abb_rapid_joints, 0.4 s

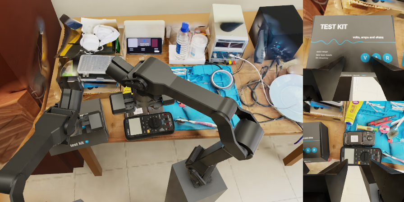R joints 35 75 72 -73 12 41, 231 -112 173, 31 -4 -95, -14 -99 0, 42. L joints -30 76 48 -37 -11 -23, 279 107 84, 46 -4 -89, -9 -100 0, 55. Camera -179 10 859, 51 -19 -84, -36 -93 0
T_ROB_R: MoveAbsJ [34.9,75.5,71.5,-72.6,12.0,41.5], vmax, fine, tool0;
T_ROB_R: g_MoveTo 42.0;
T_ROB_L: MoveAbsJ [-30.0,76.4,48.4,-36.8,-11.2,-22.5], vmax, fine, tool0;
T_ROB_L: g_MoveTo 54.8;

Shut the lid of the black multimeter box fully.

T_ROB_R: g_MoveTo 43.1;
T_ROB_L: MoveAbsJ [-30.1,77.4,45.5,-33.1,-11.2,-22.7], vmax, fine, tool0;
T_ROB_L: g_MoveTo 55.8;
